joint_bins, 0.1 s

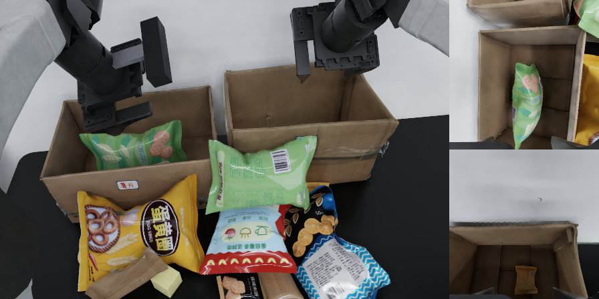R joints 28 122 134 -62 17 20, 469 -97 234, 67 2 -74, 3 -100 0, 74. L joints -6 107 113 -71 11 78, 431 263 223, 39 -24 -89, -92 -10 -37, 74. Camera -50 87 623, 69 -1 -73, -6 -100 -4

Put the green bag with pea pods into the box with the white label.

129 127 128 129 130 129 254 128 130 129 127 127 128 255
